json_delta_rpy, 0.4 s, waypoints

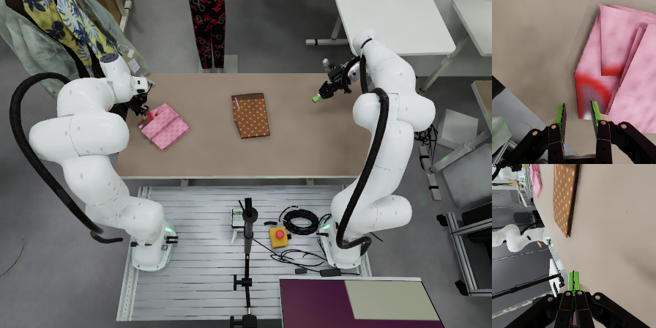R 549 -316 113, -40 79 -47, 21 -42 -88, 0. L 517 496 43, 0 0 -100, -49 -87 0, 39. Camera -258 16 1129, 43 -1 -90, -1 -100 1

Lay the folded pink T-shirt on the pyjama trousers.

{"right": {"position": {"x": 0.0, "y": -0.1, "z": 0.1}, "rotation": {"roll": 0.0, "pitch": 0.0, "yaw": -0.1}}, "left": {"position": {"x": 0.2, "y": -0.6, "z": -24.1}, "rotation": {"roll": 0.0, "pitch": 0.0, "yaw": -0.4}}}
